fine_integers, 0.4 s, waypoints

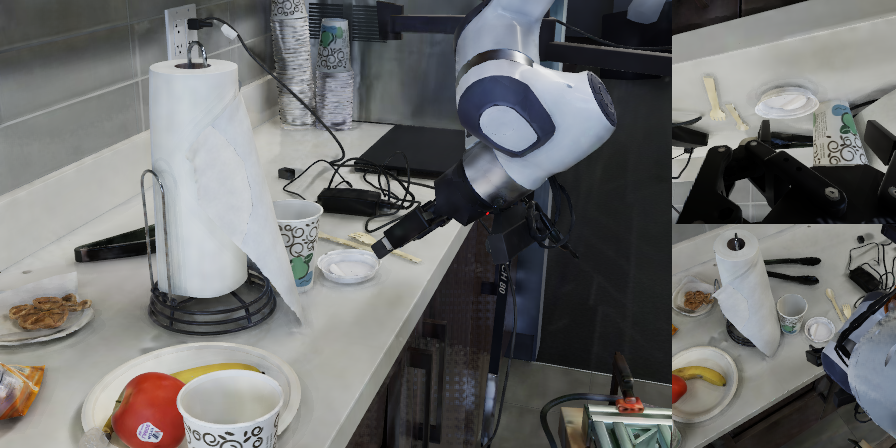R 332 -368 72, 67 -32 -68, 47 88 5, 89. Camera 307 683 502, 9 -93 -36, -100 -10 0
33244,-36764,7199,5944,22426,-1876,8924

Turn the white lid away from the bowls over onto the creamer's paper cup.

32830,-38414,6524,6146,22413,-2648,8931
